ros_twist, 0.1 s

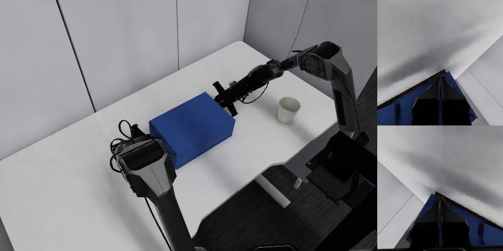R 454 -141 25, 42 60 -68, -86 2 -52, 0. L 461 125 23, 39 -63 -67, 85 -3 52, 0. Camera -128 424 879, 51 -40 -76, -62 -79 0

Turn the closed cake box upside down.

right_twist: {linear: {x: -0.007, y: 0.012, z: -0.016}, angular: {x: 0.01, y: 0.03, z: 0.05}}
right_gripper: {position: 0.000}
left_twist: {linear: {x: -0.006, y: -0.013, z: -0.016}, angular: {x: -0.02, y: 0.01, z: -0.03}}
left_gripper: {position: 0.000}
